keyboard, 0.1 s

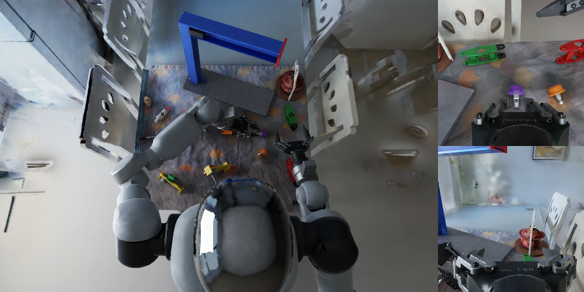R 266 1057 426, -12 27 96, 99 -1 12, 102. L 161 1185 450, 74 67 -2, -4 2 -100, 28. Camera 1217, -1 95 31, 100 1 0

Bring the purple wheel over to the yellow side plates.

L> d2 f2 s2 x2
